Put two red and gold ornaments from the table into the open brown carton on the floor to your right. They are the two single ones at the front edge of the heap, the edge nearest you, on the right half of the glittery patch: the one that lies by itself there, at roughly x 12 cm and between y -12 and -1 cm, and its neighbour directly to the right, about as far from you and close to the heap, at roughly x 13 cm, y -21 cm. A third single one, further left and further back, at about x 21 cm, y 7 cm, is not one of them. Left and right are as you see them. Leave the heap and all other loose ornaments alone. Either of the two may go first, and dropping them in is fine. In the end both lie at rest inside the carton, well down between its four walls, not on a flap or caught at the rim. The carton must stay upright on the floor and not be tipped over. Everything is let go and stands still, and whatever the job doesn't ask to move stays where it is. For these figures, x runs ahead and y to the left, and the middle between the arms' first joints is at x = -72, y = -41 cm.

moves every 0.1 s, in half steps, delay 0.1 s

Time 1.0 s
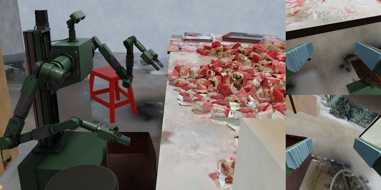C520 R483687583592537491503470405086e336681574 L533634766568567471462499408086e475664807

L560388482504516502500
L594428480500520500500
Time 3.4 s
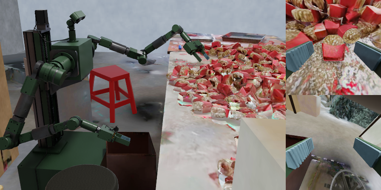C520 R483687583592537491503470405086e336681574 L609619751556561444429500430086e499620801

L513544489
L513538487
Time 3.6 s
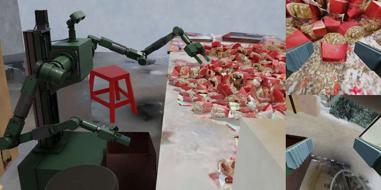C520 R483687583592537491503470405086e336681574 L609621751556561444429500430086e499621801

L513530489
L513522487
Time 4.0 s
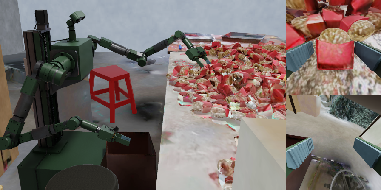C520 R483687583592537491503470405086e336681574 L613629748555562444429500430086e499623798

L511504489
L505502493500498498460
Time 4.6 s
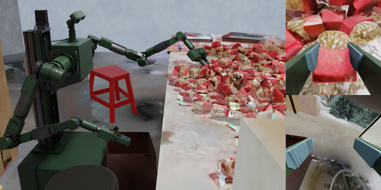C520 R483687583592537491503470405086e336681574 L615629745557561444430501429047e500622796

L500500500500500500460
L500500500500500500460
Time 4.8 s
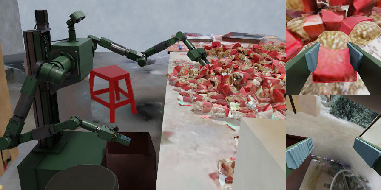C520 R483687583592537491503470405086e336681574 L615629745557561444430501429047e500622796

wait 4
L492482503
L485464506
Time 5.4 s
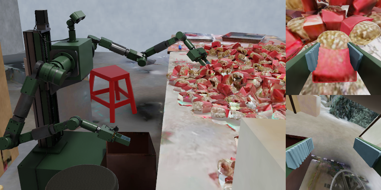C520 R483687583592537491503470405086e336681574 L614629745557561444429501429047e500622796

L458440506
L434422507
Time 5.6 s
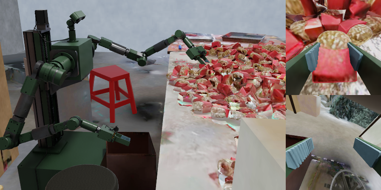C520 R483687583592537491503470405086e336681574 L612624746556561444429501429044e500622797

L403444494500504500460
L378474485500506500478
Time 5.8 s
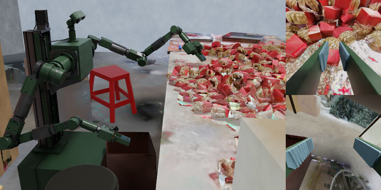C520 R483687583592537491503470405086e336681574 L603616746556560444429501430012e499624799

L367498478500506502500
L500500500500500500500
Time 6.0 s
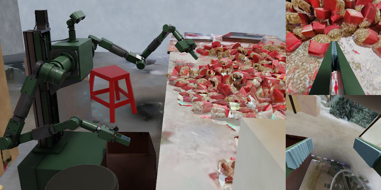C520 R483687583592537491503470405086e336681574 L593614744555561443428501431000e497629801

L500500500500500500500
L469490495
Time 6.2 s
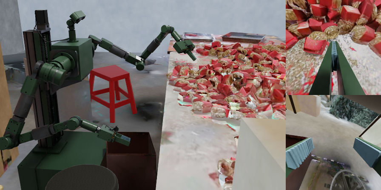C520 R483687583592537491503470405086e336681574 L589614744555561443428500431000e496632801

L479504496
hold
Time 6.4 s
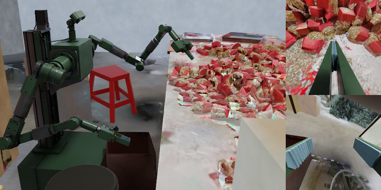C520 R483687583592537491503470405086e336681574 L586614743554561442427500432000e496633802

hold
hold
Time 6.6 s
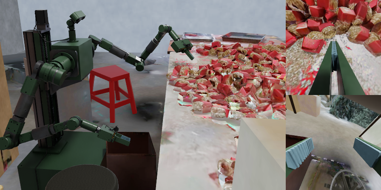C520 R483687583592537491503470405086e336681574 L586614743554561442427500432000e495633802

L515502504500502500540
L530506513500506500540
L551508523500510500540
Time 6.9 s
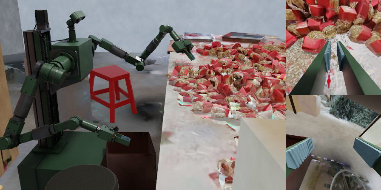C520 R483687583592537491503470405086e336681574 L587615743554561442427500432012e496633802

L568510531500512500540
L567510529500512500538
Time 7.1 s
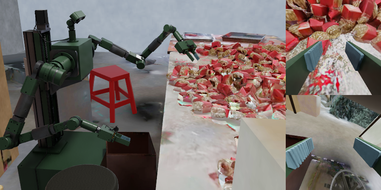C520 R483687583592537491503470405086e336681574 L592616746551562440424500435049e497629802

L563508526500510500520
L544504519500506500505
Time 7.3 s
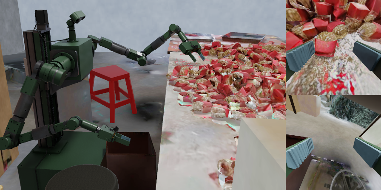C520 R483687583592537491503470405086e336681574 L601618750548562438421501439084e499621803

L528498513498504500500
L513498505
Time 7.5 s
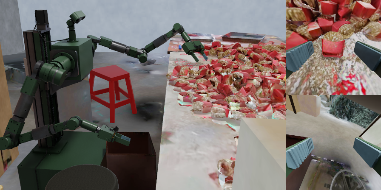C520 R483687583592537491503470405086e336681574 L605619752547562437420500441086e500616802

L504496500
hold
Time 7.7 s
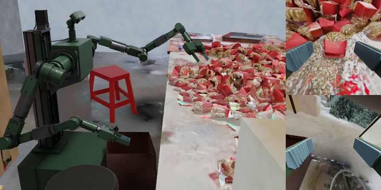C520 R483687583592537491503470405086e336681574 L606619753546562436419500441086e500614802

hold
hold
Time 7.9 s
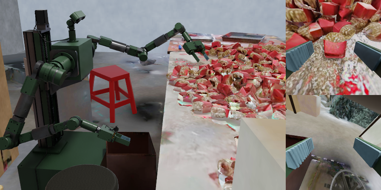C520 R483687583592537491503470405086e336681574 L606618752546562436419500441086e500614802

hold
L503514492
L508526485
L510536479
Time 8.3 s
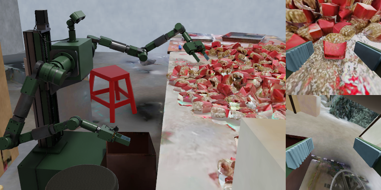C520 R483687583592537491503470405086e336681574 L607619751547561436419500441086e500615801

L512540477
L512534479
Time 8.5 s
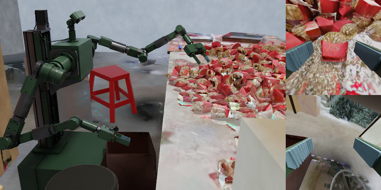C520 R483687583592537491503470405086e336681574 L608623749547561436419500441086e500616800

L510524481
L512518481
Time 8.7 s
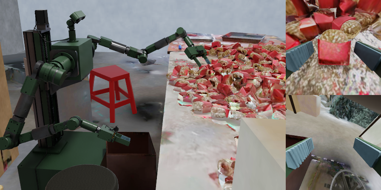C520 R483687583592537491503470405086e336681574 L609626747546561436419500441086e500617798

L514516478
L510510483
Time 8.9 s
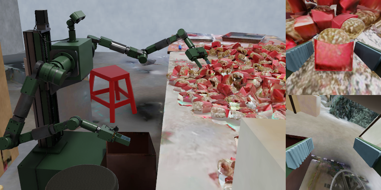C520 R483687583592537491503470405086e336681574 L611629745546561436419500441086e501617797

L509504487
L505502493502500498460
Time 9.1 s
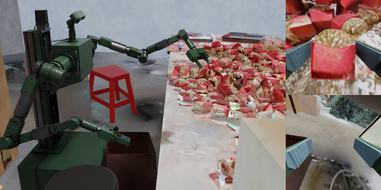C520 R483687583592537491503470405086e336681574 L612630743546561436419500441086e501616795

L502500498502500498460
L500502500500500500460
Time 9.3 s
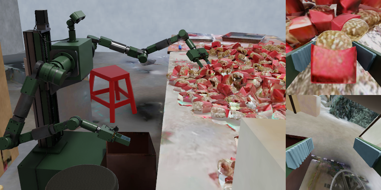C520 R483687583592537491503470405086e336681574 L612629743547561436419501441062e501616795

L500502500500500500460
L500500500500500500460
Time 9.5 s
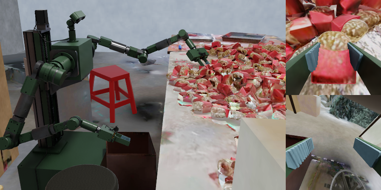C520 R483687583592537491503470405086e336681574 L612629742547561436419501441047e501616795

L500500500500500500460
L500500500500500500460
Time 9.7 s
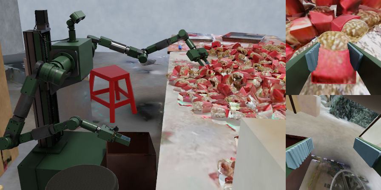C520 R483687583592537491503470405086e336681574 L612629742547561436419501441047e501616795

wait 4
L492482503
L485464506
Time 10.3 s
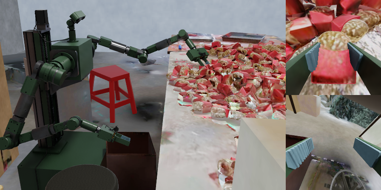C520 R483687583592537491503470405086e336681574 L612629742547561436419501441047e501616795

L458440506
L436422507
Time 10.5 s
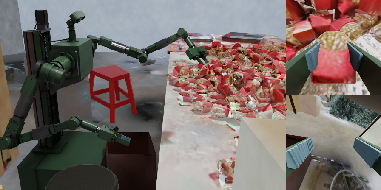C520 R483687583592537491503470405086e336681574 L609624743547561436419501441047e501617796

L405446498
L380476489500502500490
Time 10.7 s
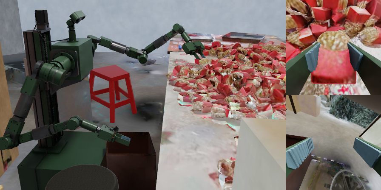C520 R483687583592537491503470405086e336681574 L604617743547561436419501441047e500618798

L368498484
L367504482
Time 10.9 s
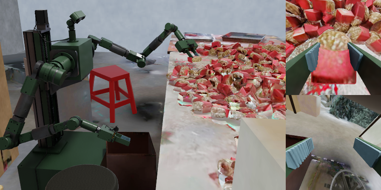C520 R483687583592537491503470405086e336681574 L588613741547561436419501442047e497628802

L367508480e472572499
L367506480500502500490e473562493
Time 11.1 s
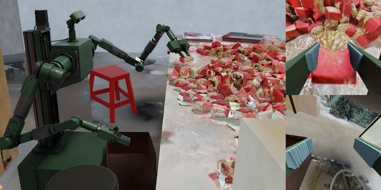C520 R483687583592537491503470405086e336681574 L577613739546561435419501442047e495634803

L367506476
L367506476500504500490
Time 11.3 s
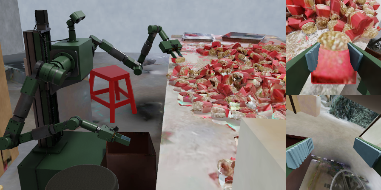C520 R483687583592537491503470405086e336681574 L559614737546561435419500442047e491643802

L370516471
L373528463
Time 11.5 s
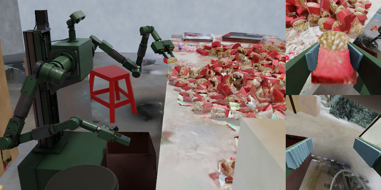C520 R483687583592537491503470405086e336681574 L545615734546560435418500443047e489648801

L384548452
L395564443
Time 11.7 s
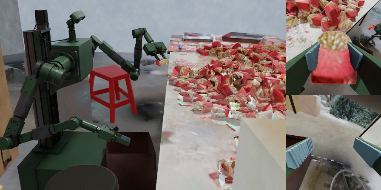C520 R483687583592537491503470405086e336681574 L532618730545561434418500443047e486653799

L418584432
L434596427
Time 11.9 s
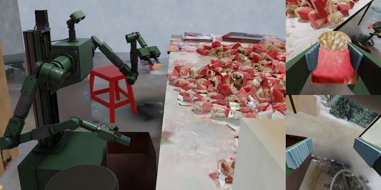C520 R483687583592537491503470405086e336681574 L522626724545561435418501443047e481660795

L450604425
L460608424500502502490
